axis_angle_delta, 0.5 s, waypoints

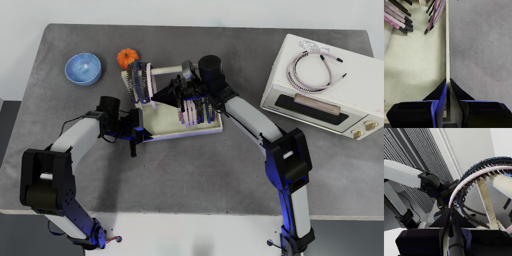R 385 119 221, -17 98 -11, 88 11 -46, 2. L 332 157 34, 8 -64 -77, -99 -14 1, 5. Camera 4 0 929, 38 1 -93, 1 -100 -1

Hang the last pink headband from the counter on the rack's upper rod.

right position: 0.1 0.1 -0.3; rotation: 0.42 -0.89 0.20 1.4; gripper: 0.0
left position: 0.0 0.0 0.0; rotation: 0.95 0.30 0.12 1.0; gripper: 0.0
